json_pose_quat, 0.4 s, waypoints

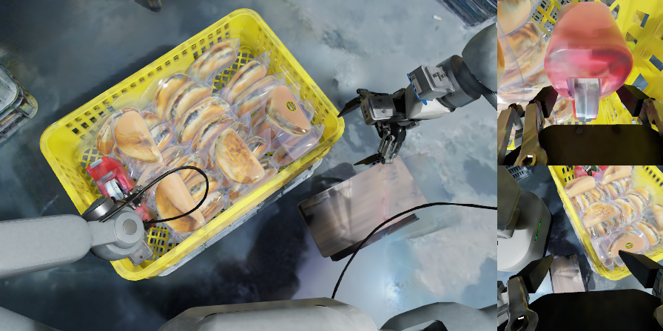R 370 -192 571, -10 56 -83, 98 17 0, 100. L 328 307 347, 36 23 -90, -52 85 1, 81. Camera 142 14 1334, 24 -2 -97, -7 -100 0
{"right": {"position": [0.370, -0.192, 0.571], "rotation": [0.227, -0.614, -0.732, -0.189], "gripper": 0.100}, "left": {"position": [0.328, 0.307, 0.347], "rotation": [0.209, -0.262, 0.940, 0.061], "gripper": 0.081}}

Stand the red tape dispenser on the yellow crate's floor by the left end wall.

{"right": {"rotation": [0.226, -0.614, -0.732, -0.189], "gripper": 0.101}, "left": {"position": [0.349, 0.315, 0.418], "rotation": [0.210, -0.262, 0.940, 0.060]}}
